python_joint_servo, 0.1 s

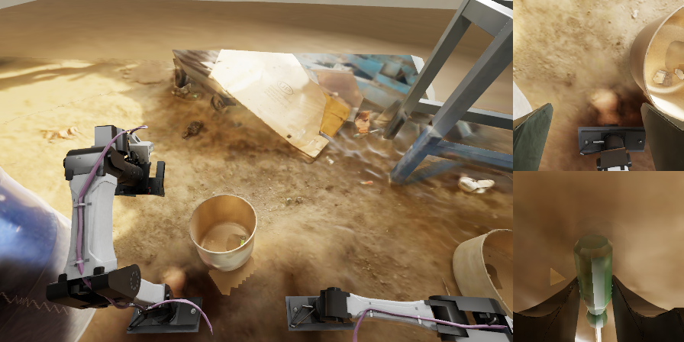R joints -103 150 123 -58 16 90, -129 -760 25, -29 -2 -96, 22 97 -9, 28. L joints 11 86 111 -86 6 10, 278 305 388, 49 0 -87, -1 -100 0, 87. Camera -104 -23 923, 66 -2 -75, -1 -100 2
right.servo_j([-1.798, 2.613, 2.142, -1.009, 0.281, 1.568])
right.gripper.move(0.028)
left.servo_j([0.192, 1.493, 1.933, -1.509, 0.098, 0.178])
left.gripper.move(0.087)

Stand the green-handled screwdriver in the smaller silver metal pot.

right.servo_j([-1.798, 2.598, 2.153, -1.022, 0.278, 1.567])
right.gripper.move(0.000)
